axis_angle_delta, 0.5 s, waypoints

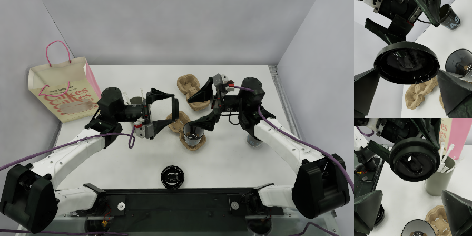R 268 -49 276, -2 100 -1, 100 1 -3, 94. L 271 27 280, 4 -100 -3, -58 0 -81, 89. Camera -112 10 854, 52 -1 -86, 0 -100 1

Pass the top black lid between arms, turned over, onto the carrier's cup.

right position: 0.1 0.0 0.4; rotation: 0.31 -0.95 -0.04 0.6; gripper: 9.4
left gripper: 8.6
